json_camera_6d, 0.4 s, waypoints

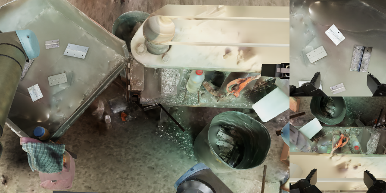R 338 -62 622, 3 -11 99, -100 -4 2, 88. L -464 -145 930, 4 21 98, -97 -21 9, 88. Camera 990, -1 -36 -93
{"right": {"position": [0.338, -0.062, 0.622], "rotation": [-0.034, 0.994, 0.108, -0.999, -0.036, 0.024], "gripper": 0.088}, "left": {"position": [-0.464, -0.145, 0.930], "rotation": [-0.228, 0.953, -0.200, -0.973, -0.215, 0.088], "gripper": 0.088}}

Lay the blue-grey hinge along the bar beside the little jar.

{"right": {"position": [0.338, -0.062, 0.622], "rotation": [-0.034, 0.994, 0.108, -0.999, -0.036, 0.024], "gripper": 0.088}, "left": {"position": [-0.530, -0.169, 1.059], "rotation": [-0.321, 0.883, -0.342, -0.947, -0.295, 0.126], "gripper": 0.088}}
